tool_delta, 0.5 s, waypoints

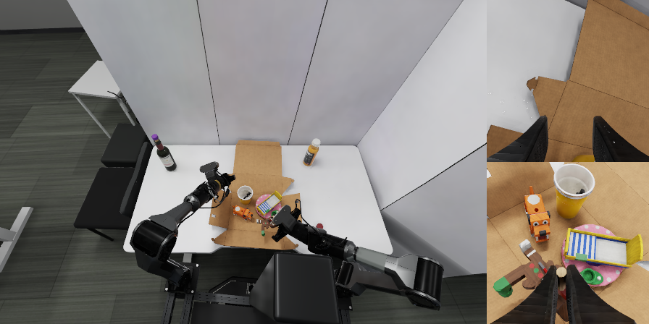R 115 838 279, -48 69 55, 67 -11 73, 6. L -97 861 473, 21 73 65, 92 -38 13, 33. Camera 1022, -1 84 55, 100 1 0

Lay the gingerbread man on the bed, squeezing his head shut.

R505506499498501500494 L483553479472508544508
